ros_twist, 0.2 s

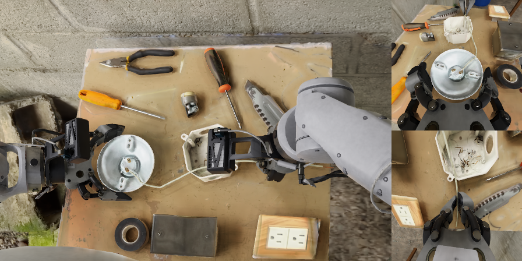R 338 -99 24, -2 42 -91, 100 5 0, 2. L 322 138 30, 20 -89 -40, -98 -22 0, 115. Camera 106 -192 956, 29 22 -93, 9 -98 -20

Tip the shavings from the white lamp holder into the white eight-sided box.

right_twist: {linear: {x: 0.000, y: 0.000, z: 0.000}, angular: {x: 0.00, y: 0.00, z: 0.00}}
right_gripper: {position: 0.000}
left_twist: {linear: {x: 0.000, y: 0.000, z: 0.000}, angular: {x: 0.00, y: 0.00, z: 0.00}}
left_gripper: {position: 0.109}
